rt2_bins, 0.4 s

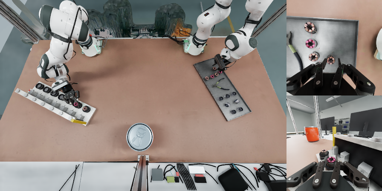R 578 -545 75, 83 51 -23, 53 -85 0, 36. L 219 685 34, -13 -9 -99, -94 -32 15, 48. Camera 818 25 943, -33 -2 -94, 0 100 -2

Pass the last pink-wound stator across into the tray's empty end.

0 123 155 159 127 128 138 255 158 76 146 131 126 153 116
